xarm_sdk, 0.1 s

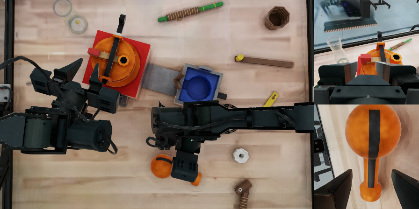R -130 -54 56, -69 18 -70, 68 -17 -71, 45. L 113 165 185, 83 -24 -51, -28 -96 0, 35. Camera -4 4 865, 4 1 -100, -1 -100 -1
right.set_servo_cartesian([-129.9, -54.0, 56.4, -134.5, -0.3, 75.3])
right.set_gripper_position(486)
left.set_servo_cartesian([112.9, 165.0, 185.4, -179.6, -59.2, -16.5])
left.set_gripper_position(375)

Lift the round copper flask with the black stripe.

right.set_servo_cartesian([-133.2, -53.0, 52.8, -134.6, -0.4, 75.4])
right.set_gripper_position(473)
left.set_servo_cartesian([112.8, 165.0, 185.3, -179.4, -59.2, -16.8])
left.set_gripper_position(384)
